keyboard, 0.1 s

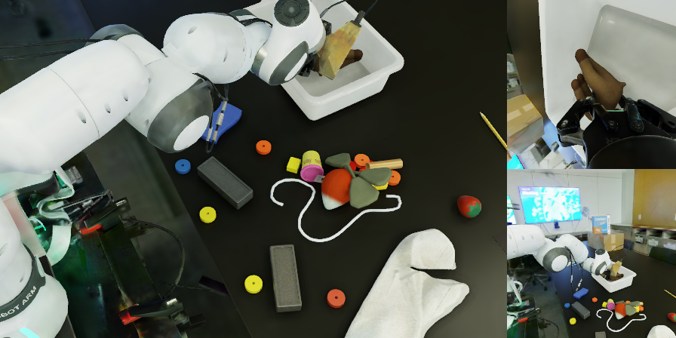R 154 1006 1072, 24 84 49, -49 54 -68, 52. Camera 1048, 0 81 59, 100 0 0

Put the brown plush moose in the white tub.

> x39
